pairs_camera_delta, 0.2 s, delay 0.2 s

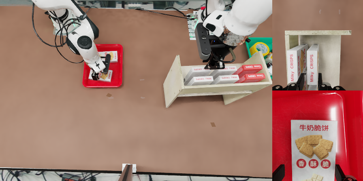R -251 -120 1101, -2 31 95, -12 94 -31, 89. L 287 -109 661, -1 36 93, -5 -93 36, 29. Camera 1045, 1 -32 -95

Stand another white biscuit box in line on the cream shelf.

R: position x=+10 y=+13 z=+15 rotation rx=-0.4 ry=+1.1 rz=+0.8 grip=+1 | L: position x=-3 y=+0 z=-11 rotation rx=+0.6 ry=+0.2 rz=+0.4 grip=-1
